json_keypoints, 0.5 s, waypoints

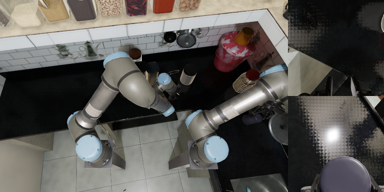R 272 -788 147, -45 43 -78, 31 90 31, 67. L 438 -211 186, 10 -43 -90, 73 -58 36, 32. Camera -126 43 1276, 46 0 -89, 1 -100 0
{"right": {"points": [325.7, -839.8, 241.1, 258.3, -827.3, 133.4, 285.6, -749.1, 160.7]}, "left": {"points": [425.8, -158.9, 293.1, 456.4, -225.9, 194.9, 418.6, -196.2, 176.3]}}

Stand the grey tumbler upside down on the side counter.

{"right": {"points": [325.1, -852.9, 194.4, 249.3, -836.1, 100.0, 272.6, -795.5, 100.1]}, "left": {"points": [413.6, -46.8, 296.4, 473.2, -62.2, 189.6, 419.5, -56.4, 173.7]}}
